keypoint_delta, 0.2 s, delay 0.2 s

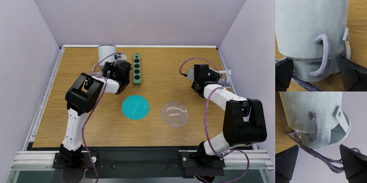R 425 726 510, 59 55 59, 31 -83 46, 82. L -163 787 652, -49 20 85, 83 40 38, 83. Camera 854, 1 85 53, 100 -1 0

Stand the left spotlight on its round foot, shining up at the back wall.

R503509504494506499493500509 L507489487490508495496497493
